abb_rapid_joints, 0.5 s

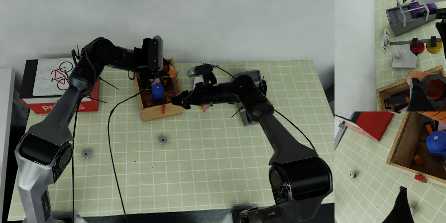R joints 9 96 -69 53 52 -45, 370 -98 195, 26 67 -69, 50 -71 -50, 57. L joints -26 119 -118 -43 62 90, 432 -46 270, 20 -75 -63, -92 7 -38, 30. Camera -1 -7 909, 41 -6 -91, -5 -100 4
T_ROB_R: MoveAbsJ [8.7,96.2,-68.5,53.4,52.1,-45.1], vmax, fine, tool0;
T_ROB_R: g_MoveTo 56.9;
T_ROB_L: MoveAbsJ [-26.2,119.1,-118.4,-42.9,62.3,89.5], vmax, fine, tool0;
T_ROB_L: g_MoveTo 29.5;

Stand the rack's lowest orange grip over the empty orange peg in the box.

T_ROB_R: MoveAbsJ [19.5,94.9,-62.2,39.6,43.4,-41.5], vmax, fine, tool0;
T_ROB_R: g_MoveTo 56.3;
T_ROB_L: MoveAbsJ [-26.4,115.9,-111.8,-32.6,63.4,72.8], vmax, fine, tool0;
T_ROB_L: g_MoveTo 18.8;
